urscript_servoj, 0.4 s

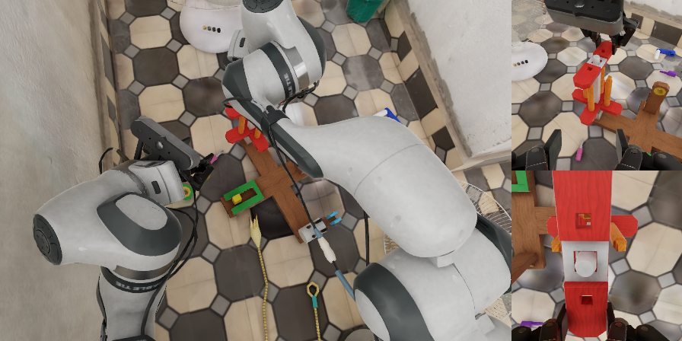R joints 15 35 -2 -74 -12 109 -91, 721 -89 268, 7 -21 -98, 95 30 0, 41. L joints 0 -14 1 -139 -65 141 97, 564 133 349, 50 -56 -66, -75 -67 0, 60. Camera 308 115 1003, 27 -14 -95, -21 -97 8
servoj([0.2690, 0.6034, -0.0432, -1.2917, -0.2107, 1.9049, -1.5841]) # right
rq_move(139) # right
servoj([0.0081, -0.2455, 0.0244, -2.4245, -1.1278, 2.4538, 1.6870]) # left
rq_move(84) # left

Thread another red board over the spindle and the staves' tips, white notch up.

servoj([0.2682, 0.6140, -0.0431, -1.3068, -0.2118, 1.9329, -1.5788]) # right
rq_move(252) # right
rq_move(83) # left
